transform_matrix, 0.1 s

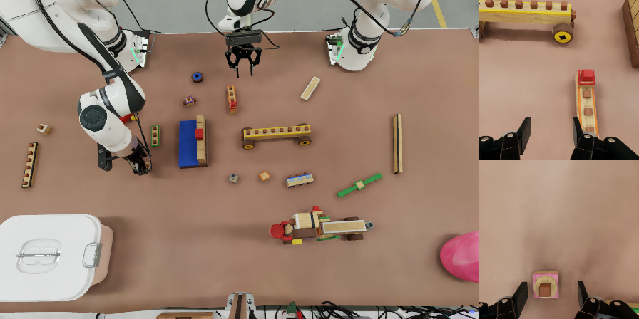R 503 -359 27, 0 1 -100, -97 -25 0, 63. L 155 31 116, 50 6 -86, 11 -99 -1, 53. Camera 830 28 933, -35 -2 -94, 0 100 -2
right matrix: 0.253 -0.967 -0.003 0.503 -0.967 -0.253 0.005 -0.359 -0.006 0.002 -1.000 0.027; gripper: 0.063
left matrix: 0.857 0.111 0.503 0.155 0.092 -0.994 0.063 0.031 0.507 -0.007 -0.862 0.116; gripper: 0.053

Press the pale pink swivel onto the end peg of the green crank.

right matrix: 0.256 -0.967 -0.001 0.511 -0.967 -0.256 0.002 -0.356 -0.002 0.000 -1.000 0.016
left matrix: 0.856 0.111 0.504 0.155 0.092 -0.994 0.062 0.031 0.508 -0.006 -0.861 0.116; gripper: 0.052
